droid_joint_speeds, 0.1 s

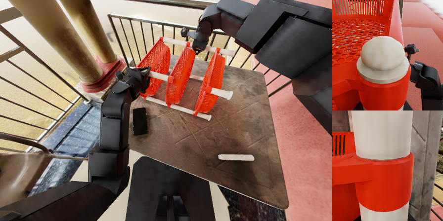R joints -81 11 78 -30 -46 45 60, 794 -151 186, 34 -4 -94, 88 -35 33, 21. L joints 10 -2 -5 115 93 38 -23, 592 102 214, 87 -49 -6, 6 -2 100, 23. Torso joints 114. Base. Camera 216 24 511, 50 1 -87, 0 -100 -1

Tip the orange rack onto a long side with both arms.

[0.00, -0.01, 0.00, 0.02, 0.01, 0.00, -0.01, 1.00, -0.01, 0.00, -0.01, 0.01, 0.01, 0.00, 0.02, 1.00, 0.000, 0.001, 0.000, 0.01]
